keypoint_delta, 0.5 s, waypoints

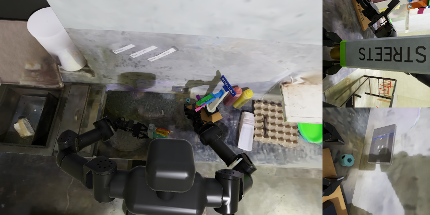R 220 1245 476, -15 49 86, 98 -1 17, 63. L -45 1164 244, 93 26 -26, -27 0 -96, 25. Camera 1284, 1 94 34, 100 -1 0

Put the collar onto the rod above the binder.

R498496512499501498499503498 L500500500507500524493500475
